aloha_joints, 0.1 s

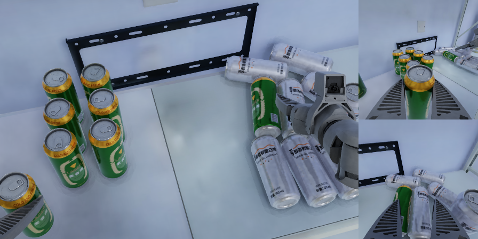R joints 20 -56 -147 -126 104 21 -50, 608 -183 116, 79 7 -61, 10 -100 0, 83. L joints 155 0 -52 -146 -32 14 -48, 283 345 186, 86 -32 -40, -34 -94 2, 70. Camera 24 36 826, 57 6 -82, 10 -100 0
[2.707, 0.005, -0.907, -2.547, -0.556, 0.250, -0.832, 0.58, 0.350, -0.976, -2.569, -2.205, 1.811, 0.363, -0.869, 0.69]

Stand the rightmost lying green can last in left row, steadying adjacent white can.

[2.707, 0.005, -0.907, -2.547, -0.556, 0.250, -0.832, 0.25, 0.400, -0.994, -2.576, -2.225, 1.880, 0.335, -0.881, 0.70]
